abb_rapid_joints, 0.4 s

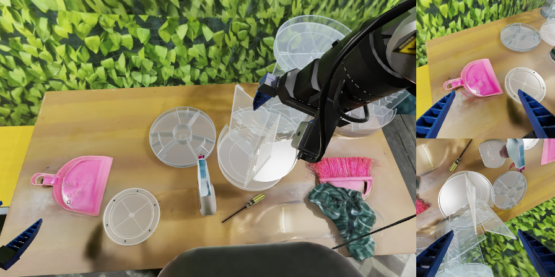R joints 39 -137 -79 -103 54 -77 -21, 384 -155 341, 22 24 -94, 31 90 30, 102. L joints 34 38 71 -130 -73 -82 -54, 242 407 213, 74 -34 -58, -41 -91 1, 102. Camera 128 5 754, 46 -3 -89, -6 -100 0
T_ROB_R: MoveAbsJ [39.3,-137.2,-79.5,-102.9,53.6,-76.8,-20.6], vmax, fine, tool0;
T_ROB_R: g_MoveTo 102.2;
T_ROB_L: MoveAbsJ [34.5,37.9,71.0,-130.3,-73.4,-81.7,-54.1], vmax, fine, tool0;
T_ROB_L: g_MoveTo 102.2;

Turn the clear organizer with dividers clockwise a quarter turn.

T_ROB_R: MoveAbsJ [43.1,-144.5,-76.9,-98.9,53.8,-77.9,-20.7], vmax, fine, tool0;
